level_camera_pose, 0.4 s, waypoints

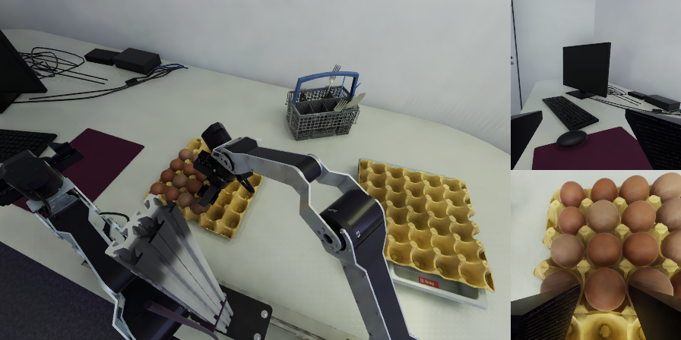R -131 568 376, -46 87 19, 41 1 91, 50. L -514 402 353, -76 2 65, 65 -2 76, 88. Camera 627, 0 79 62, 100 0 0
R467642344454587519541501591050 L372600338424502565565498576088

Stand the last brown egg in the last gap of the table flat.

R469626342453586519540501592088
